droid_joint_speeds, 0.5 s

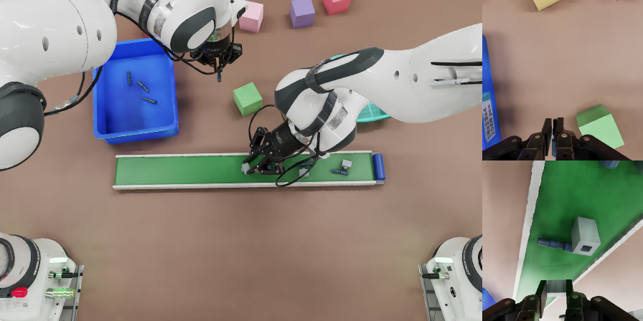R joints 36 24 19 -130 91 151 38, 251 -7 62, -25 66 -71, -94 -35 0, 23. L joints -48 30 6 -100 -1 132 -45, 504 76 134, 5 0 -100, 4 -100 0, 7. Camera -86 0 1038, 34 2 -94, 0 -100 -2

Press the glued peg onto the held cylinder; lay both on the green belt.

[0.00, 0.04, 0.00, 0.02, 0.02, -0.01, -0.05, 0.54, 0.00, 0.00, 0.00, 0.00, 0.00, 0.00, 0.00, 1.00]
